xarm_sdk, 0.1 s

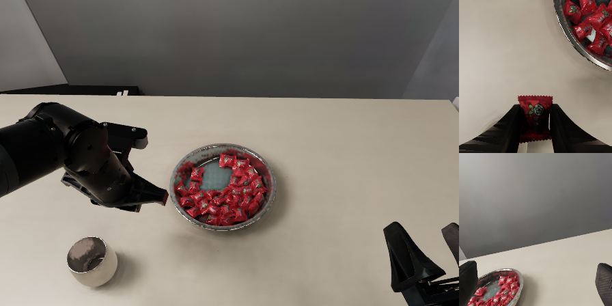R 182 -258 225, 98 19 1, 19 -92 -34, 100. L 286 168 125, 21 -2 -98, -20 -98 -2, 24. Camera 2 -6 581, 66 0 -75, 1 -100 1
right.set_servo_cartesian([182.3, -257.7, 224.6, -88.4, -70.1, -80.4])
right.set_gripper_position(850)
left.set_servo_cartesian([285.5, 167.5, 124.8, -178.8, -12.1, -11.9])
left.set_gripper_position(204)

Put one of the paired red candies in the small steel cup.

right.set_servo_cartesian([182.3, -257.8, 224.7, -88.3, -70.1, -80.5])
left.set_servo_cartesian([249.7, 197.9, 125.3, -179.6, -8.2, -13.8])
left.set_gripper_position(0)
